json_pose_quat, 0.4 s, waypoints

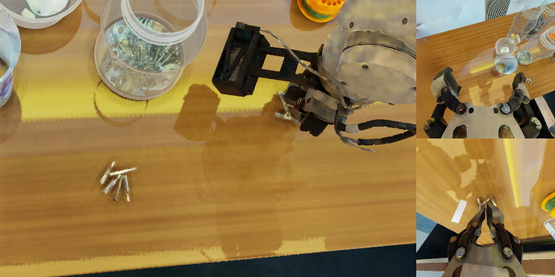R 359 -122 14, 0 0 -100, 93 -37 0, 3. L 358 335 218, 79 -24 -57, -27 -96 2, 120. Camera 138 193 847, 21 -23 -95, -5 -97 22
{"right": {"position": [0.359, -0.122, 0.014], "rotation": [0.000, -0.829, -0.559, 0.001], "gripper": 0.003}, "left": {"position": [0.358, 0.335, 0.218], "rotation": [0.074, 0.877, -0.117, 0.460], "gripper": 0.120}}

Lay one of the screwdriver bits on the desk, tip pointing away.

{"right": {"position": [0.360, -0.122, 0.036], "rotation": [0.000, -0.829, -0.559, 0.000], "gripper": 0.000}}
